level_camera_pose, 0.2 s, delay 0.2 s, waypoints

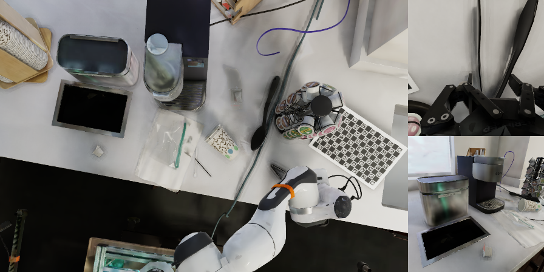R 349 1510 -50, -21 96 18, -66 0 -75, 70. Camera 1526, 1 100 9, 100 -1 0
R587877237479596518434500425070

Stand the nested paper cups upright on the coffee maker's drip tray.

hold
